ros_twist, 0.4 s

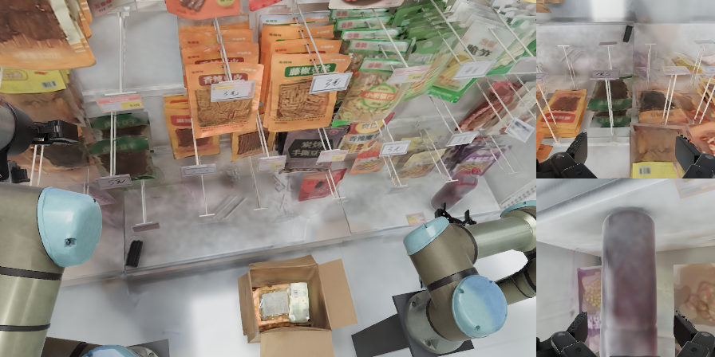R 398 -786 287, 85 -49 -17, 50 87 0, 87. L 380 427 987, 47 0 -88, 2 100 1, 88. Camera -59 163 1561, 47 -17 -87, -19 -98 9

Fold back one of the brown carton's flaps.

right_twist: {linear: {x: -0.002, y: 0.003, z: 0.000}, angular: {x: 0.00, y: 0.00, z: 0.00}}
right_gripper: {position: 0.088}
left_twist: {linear: {x: 0.000, y: 0.000, z: 0.000}, angular: {x: 0.00, y: 0.00, z: 0.00}}
left_gripper: {position: 0.088}
